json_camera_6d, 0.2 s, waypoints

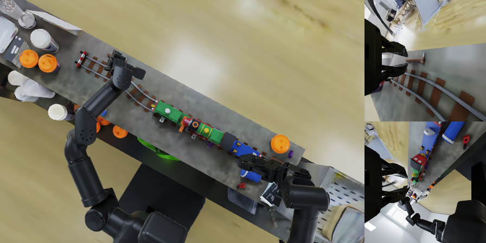R 230 148 1146, -75 -27 60, -66 24 -71, 32. L -351 -321 1425, -35 -36 86, -42 88 20, 24. Camera 1438, 0 -8 -100
{"right": {"position": [0.230, 0.148, 1.146], "rotation": [-0.044, 0.931, 0.362, -0.660, 0.245, -0.710], "gripper": 0.032}, "left": {"position": [-0.351, -0.321, 1.425], "rotation": [0.837, 0.294, 0.462, -0.421, 0.884, 0.201], "gripper": 0.024}}

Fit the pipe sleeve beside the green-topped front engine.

{"right": {"position": [0.230, 0.148, 1.145], "rotation": [-0.042, 0.931, 0.362, -0.662, 0.245, -0.709], "gripper": 0.032}, "left": {"position": [-0.350, -0.321, 1.425], "rotation": [0.836, 0.296, 0.462, -0.424, 0.883, 0.201], "gripper": 0.024}}
